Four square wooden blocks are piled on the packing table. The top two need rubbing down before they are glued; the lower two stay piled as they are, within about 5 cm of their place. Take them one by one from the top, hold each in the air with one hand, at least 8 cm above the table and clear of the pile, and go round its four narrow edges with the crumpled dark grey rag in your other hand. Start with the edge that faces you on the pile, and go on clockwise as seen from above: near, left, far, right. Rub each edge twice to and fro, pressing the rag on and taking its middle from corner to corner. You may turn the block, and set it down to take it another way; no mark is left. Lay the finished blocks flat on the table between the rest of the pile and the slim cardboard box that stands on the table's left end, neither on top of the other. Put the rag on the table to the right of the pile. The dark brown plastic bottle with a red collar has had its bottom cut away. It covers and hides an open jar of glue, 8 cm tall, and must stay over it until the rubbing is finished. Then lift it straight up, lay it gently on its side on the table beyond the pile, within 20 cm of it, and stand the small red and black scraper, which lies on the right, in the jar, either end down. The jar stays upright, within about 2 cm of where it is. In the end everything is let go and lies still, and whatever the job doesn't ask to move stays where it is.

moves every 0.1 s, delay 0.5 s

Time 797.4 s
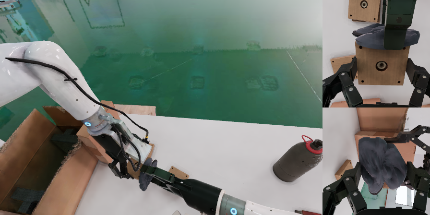C549 R470642300413523544480403510073e579593212 L462645304519598491456500410079e411531275

R482495474 L499501496
R485496477 L500500497
R484499475 L502500500
R481499468 L502500501
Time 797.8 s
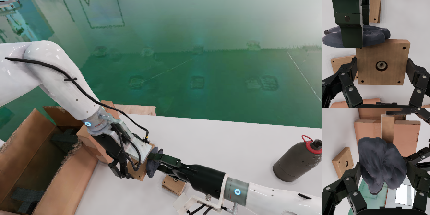C549 R475642310413523544480403510073e576591219 L462645304519598491456500410079e411531275

R476499460 L502500502
R483500473 L502499502
R484500473 L503499502
R481499467 L503499502
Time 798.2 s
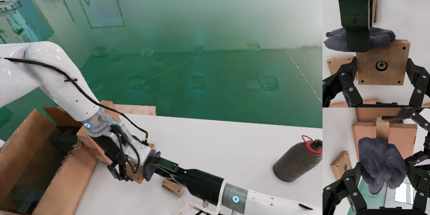C549 R472641305414522546480402510073e578592214 L461645302519598489455499411079e411531275

R483499472 L503499502
R497499500 L503499502
R508499522 L503499502
R507499520 L502499501
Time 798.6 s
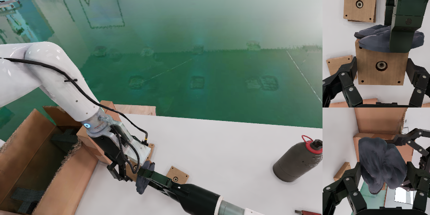C549 R467641295414522546480402510073e581594206 L461645302518598489455499411079e411531275

R508496523 L501499498
R509496528 L500500497
R514496537 L500500497
R507495523 L501500497
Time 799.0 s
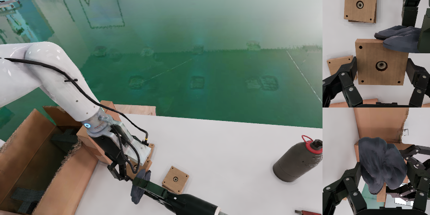C549 R464641290413522544480402510073e582595204 L461645302519598490455499411079e411531275

R507494523 L501500496
R508495526 L500500497
R508494525 L500500497
R504492504 L500500497
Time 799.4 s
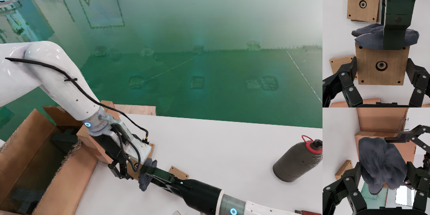C549 R470642300413523544480403510073e579593212 L461645303519598491456500410079e411531275

R505492492 L500500498
R505494491
R506497494 L496501503
R509498496 L495502503
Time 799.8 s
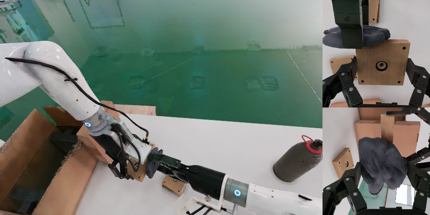C549 R474642309413523544480403510073e576591219 L462645303519598490456500410079e411531275

R509498496 L496501502
R507497496 L497501502
R506497496 L498501501
R506497496
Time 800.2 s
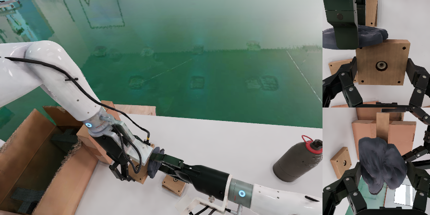C549 R476640307413522544480402509073e578590218 L463645301520597489455499411079e411531275

R506498496
R504498497
R501499498
hold
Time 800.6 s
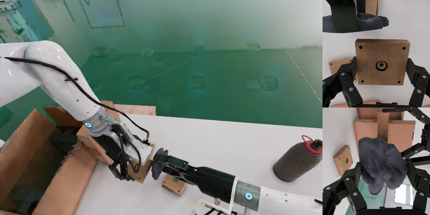C549 R479639306413522544480402509073e581590216 L462645302519598490455499411079e411531275

hold
hold
hold
hold
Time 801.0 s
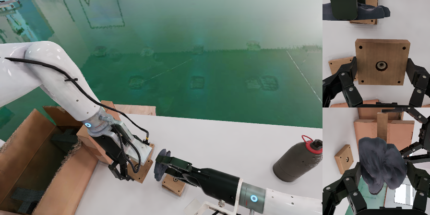C549 R481639304413522544480402509073e583589214 L462645302519598490455499411079e411531275

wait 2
R512498495492501498490 L497504503502506500490
R523497490485502496490 L493508505503512501490
R530500491485502493490 L492510505503513501490
R530503491484503492490 L494510504503513501490
R530504492484503492490 L495510504503513501490
R530505493485504492490 L495509505503513500490
R530507493485504492490 L495509505503513500490
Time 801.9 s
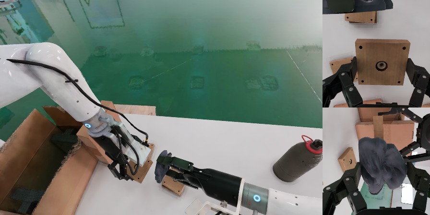C549 R484638302414526543480404519073e588586214 L461646303518598490450501414079e411531275

R529508492485504492490 L495509505503513501490
R529510493485505491490 L495509505503514501490
R528510492486505491490 L496509505503514501490
R528511493487506491490e501472511 L496509504503513501490
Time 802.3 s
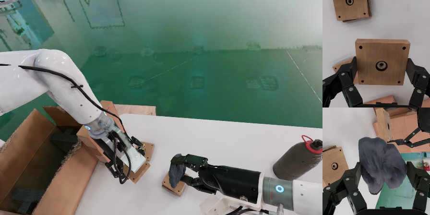C549 R496638299419545538474414544073e600569216 L458651305515598491433504426079e412533276

R526513492486507491490e498474512 L496509504503513501490
R524514490487506491490 L496510503502513501490
R523514490487506491490 L496510503502514501490
R523515489487507490490 L496509503502514501490
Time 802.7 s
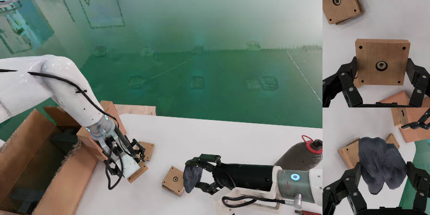C549 R507642296428561532470431566073e605554221 L455654306512599493419506441079e412535276

R523515491488508489490 L496509503502513501490
R521515491489508489490 L497509503502513501490
R519516490489509489490 L497509503502513502490
R518516490490509489490 L497509503502513502490
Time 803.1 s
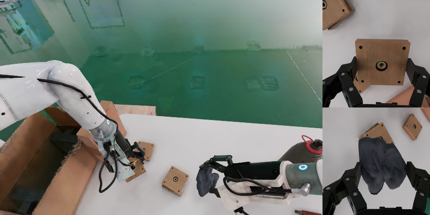C549 R518647292439575525472450582073e604542226 L453658308510599494409507459079e413537276

R518516490491509489490 L498509503502514501490
R517516491491510488490 L498509503501514501490
R516516491492510488490 L498509502501513502490
R514516493493510488490 L498509501502513502490
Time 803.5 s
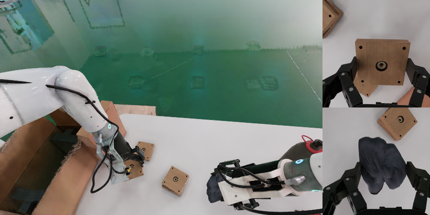C549 R527654288454587517480471594073e598532234 L451662309507600496403506478079e414539277

R514516493493510487490 L498509501502514502490
R511516496494510487490e464502519 L498509502501514502490
R511516496495511487490e467509516 L499509502501514501490
R510521496497508490490 L500513501501510501490
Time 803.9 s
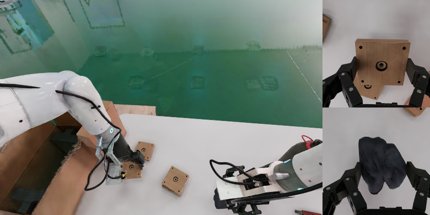C549 R534661283471595510493488599073e587525243 L450666311504600497400504498079e416541277

R507522499498504493490 L499515501500506501490
R507519499498503495490 L500514501500504501490
R505515500499503496490 L501512501500503500490
R504509501 L501507500
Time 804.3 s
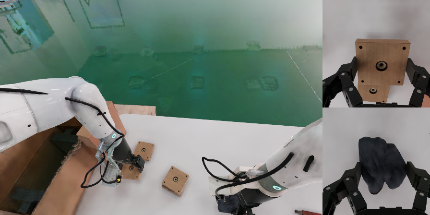C549 R539668280489599503511498599073e574524250 L449670311501600499402501519079e418543277

R502507501 L501506500
R501507502 L503506500
R500508502e505516497 L502507499
R500507503e505517496 L502506500
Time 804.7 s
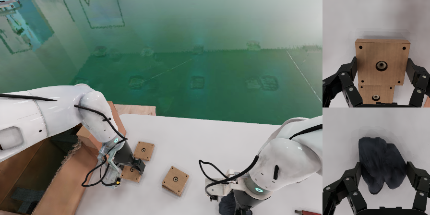C549 R542676279498600500519500598073e569534253 L448675312500600499404500527079e420547278

R504507501 L502506501
R504504501 L503504501
R503504502 L503503500
R502505503 L502503500
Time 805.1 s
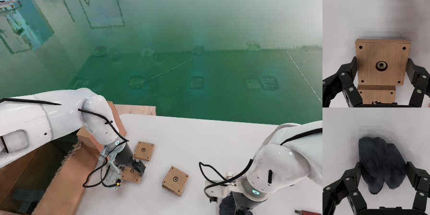C549 R542679279499600500520500598073e569538253 L447678312500600499404500528079e421549277

R501504502500499500522e503510497 L502502501500500500517
R501501502501499499522e503508497 L502501501500500500517
R504500501501500499519 L502500500500501500514
R503500500500499500506 L502500500500501500505
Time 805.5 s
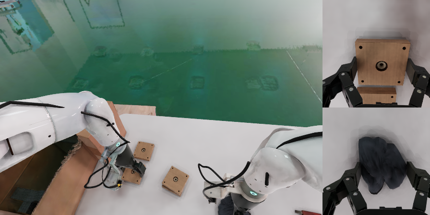C549 R542682279499600500520500598073e570543252 L447680312500600499404500528079e421550277

R502500501
hold
hold
hold
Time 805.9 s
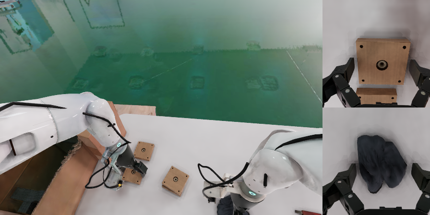C549 R542683279500600501520500598091e571545251 L448681312499600499404500528092e422551277

hold
hold
hold
R500486500 L500485500
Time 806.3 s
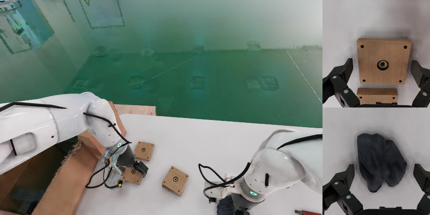C549 R542683279499600500519500598094e572545251 L448681312499600499404500529094e422550277

R500472500 L500470500
R512476502502506505500 L495463497
R525488500502511510500 L490465491
R525495498501509508500e542506474 L490478493
R521494500503510509500e542507467 L493488496
R525492498505512511500 L495491494
R536491498506515511500 L495494497
R532489498507515512500 L497497500
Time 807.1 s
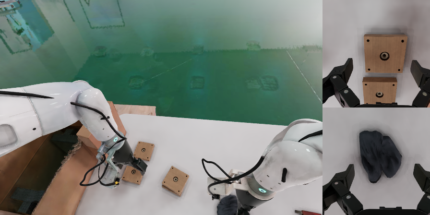C549 R545675279495600502523500597094e579540248 L448670310500600499404500529094e418544277

R532488499507515512500 L498499500
R531488499508515512500
R531487501509516511500
R532487501509516510500
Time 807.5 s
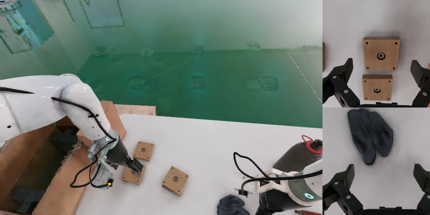C549 R556672279482598509538499593094e598542233 L446664308500600499404500529094e414539276

R529486503510515510500
R530486504510515510500
R530486504510515510500
R529485506510515510500
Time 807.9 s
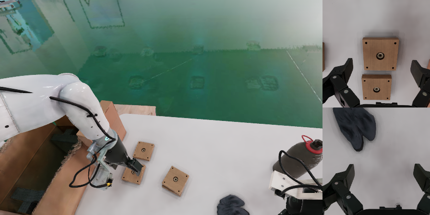C549 R568667279468592525555497583094e612544211 L446664308500600499404500529094e413539276

R529485508510516510500
R528485509510516510500
R527485510510515509500
R525485512510515509500
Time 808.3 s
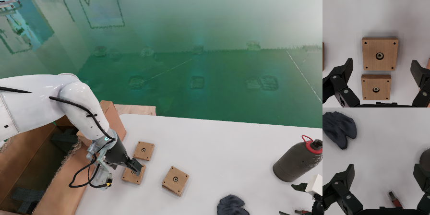C549 R580662280462581544571495571094e617547191 L446664308500600499404500529094e413539276

R522486513510514508500
R519489512509512507500
R513491511507510506500
R506495506503505503500
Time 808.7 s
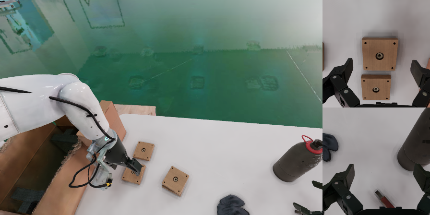C549 R590655284463568563584495554094e617551179 L446664308500600499404500529094e413539276

R504496506503504502500
R505495508504504502500
R505497507503505503500
R505496506503504502500
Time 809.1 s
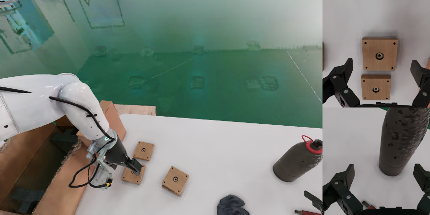C549 R599650289470555578592497538094e615556174 L446664308500600499404500529094e413539276

R504496505503504502500
R504497505502504502500
R504497505502503502500
R502497505502502501500
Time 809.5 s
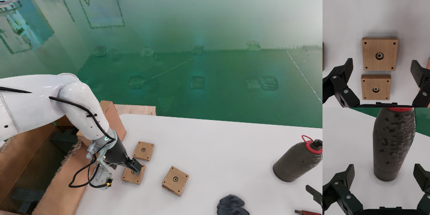C549 R602648291473550582595498532094e614559172 L446664308500600499404500529094e413539276

R502499502
hold
hold
hold
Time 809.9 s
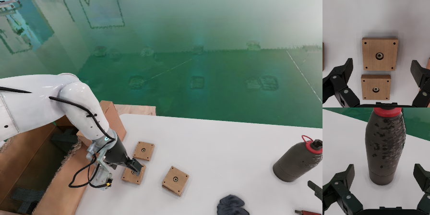C549 R604647293476546586596499527094e613560171 L446664308500600499404500529094e413539276

R496505514
R492512527
R492510523
R493512522
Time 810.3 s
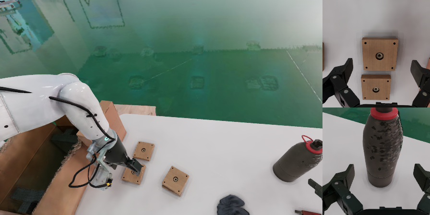C549 R604647294477545586597499526094e613562172 L446664308500600499404500529094e413539276

R494515527
R492512523
R495507514
R499506510
R498504506500500500460
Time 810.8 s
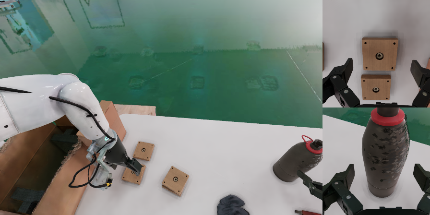C549 R602650302477545587597500526094e611567177 L446664308500600499404500529094e413539276

R498501502500500501460
R500500500500500500460
R500500500500500500460
R500500500500500500460
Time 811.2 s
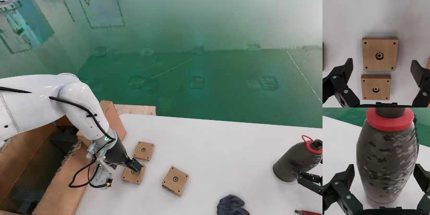C549 R600654310477545587597500525094e609571184 L446664308500600499404500529094e413539276

R500501500500500500460
R500493500
R500485500
R502468500
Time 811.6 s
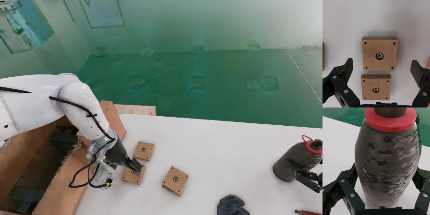C549 R599655311477545587597500525082e608572185 L446664308500600499404500529094e413539276

R503456500
R504448500
R504448499
R504468499
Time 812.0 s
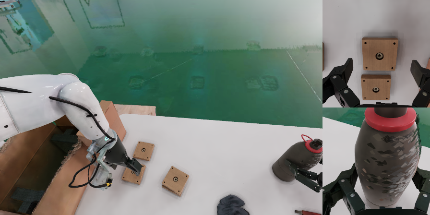C549 R599653311477544587597500525082e609570184 L446664308500600499404500529094e413539276

R503491499
R501502498
hold
hold
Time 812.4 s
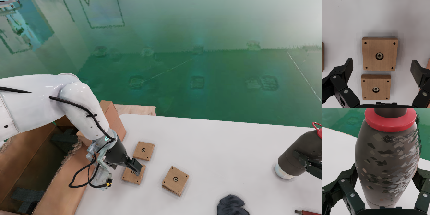C549 R598635312477544587597501525082e615559179 L446664308500600499404500529094e413539276

hold
hold
hold
hold
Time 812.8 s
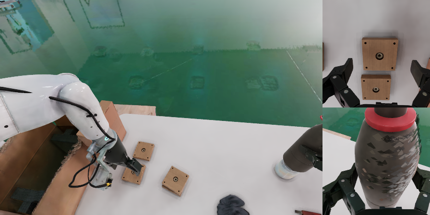C549 R599630312477544587597500525082e616553178 L446664308500600499404500529094e413539276

R497496504496503507490
R495492507493505513490
R492490515493506513490
R488493519492506513490
R479494524493506513490
R476495527493506514490
R472498526493506514490
R473500526494506512490
R480501517496503508490
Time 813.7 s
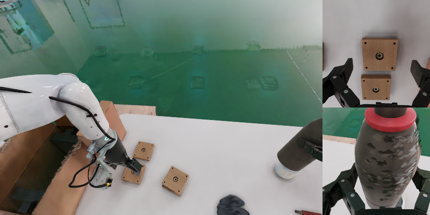C549 R597628315476549584596522515082e617548183 L446664308500600499404500529094e413539276

R478502516496503508490
R476504518494506511490
R474502517496504509490
R473504515496504508490
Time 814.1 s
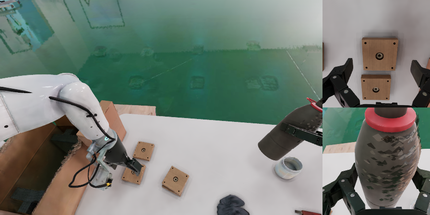C549 R587626325473553581590543502082e617544195 L446664308500600499404500529094e413539276

R471508515494506510490
R470506513495504509490
R471507511496505509490
R470510511495506511490
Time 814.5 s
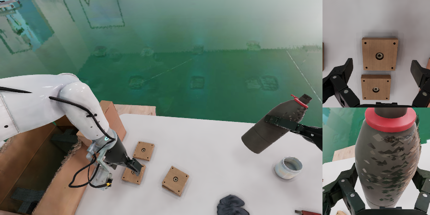C549 R578627332471554579583555492082e615542205 L446664308500600499404500529094e413539276

R468510508495504510490
R471510508495505509490
R470514506494507510490
R467514503494505509490
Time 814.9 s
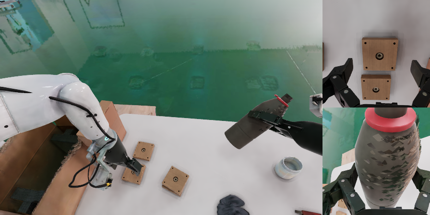C549 R567630337470556577574565482082e611541214 L446664308500600499404500529094e413539276

R467514503494505509490
R468515502494506510490
R468515500495505509490
R468515500494506509490
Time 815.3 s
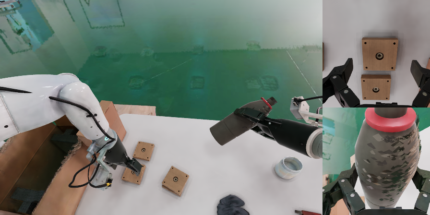C549 R556634340468557575561573470082e607543221 L446664308500600499404500529094e413539276

R467517499493507510490
R468515498494505509490
R469516497494505510490
R470518498493507510490
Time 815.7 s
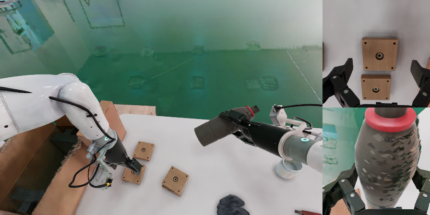C549 R543640341466559573548578459082e602547228 L446664308500600499404500529094e413539276

R474517497494506508490
R473516497493507509490
R474520497491509510490
R477515496494506508490
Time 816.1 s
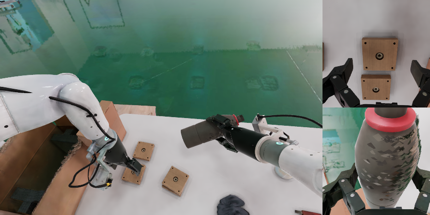C549 R531646340464561571533579448082e596552232 L446664308500600499404500529094e413539276

R478516497493506508490e485514505
R478521499490509510490
R476524500491508509490
R481523501495505505490
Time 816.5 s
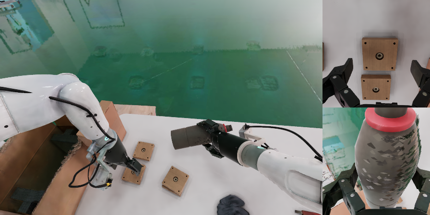C549 R520654339463564568516576437082e590558236 L446664308500600499404500529094e413539276

R487521501496503503490
R488516501497502503490
R490511501498502503490
R494511499
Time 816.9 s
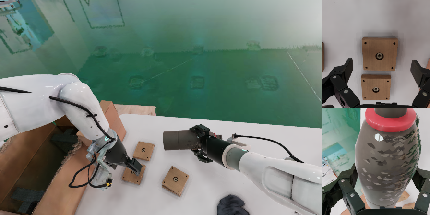C549 R511661338462567564500569428082e584563239 L446664308499600499404500529094e413539276

R496509500
R498509500
R497509499
R498506499
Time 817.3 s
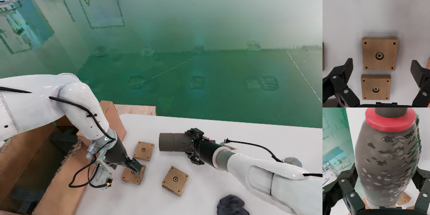C549 R507669339462568563493565425082e577567241 L446664308499600499404500529094e413539276

R497505499
R497506499
R498506498
R498504499
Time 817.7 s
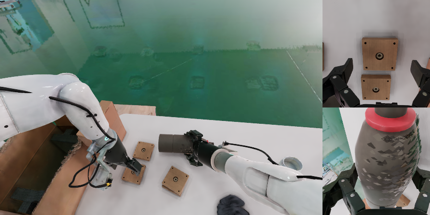C549 R506672339462568563491565424082e575570241 L446664308500600499404500529094e413539276

R498502499500499499514
R497501499500499500513
R498500500500500500511
hold
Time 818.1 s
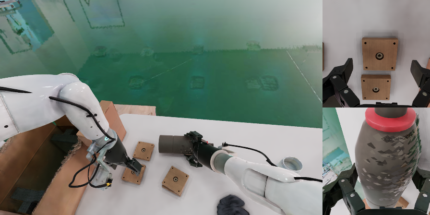C549 R506674339462568563491565424082e574571240 L446664308499600499404500529094e413539276

hold
R497501498
R498501499
hold
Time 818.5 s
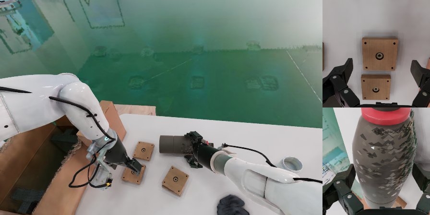C549 R506675338462568562492565424092e573571240 L446664308499600499404500529094e413539276

hold
hold
hold
R505493494
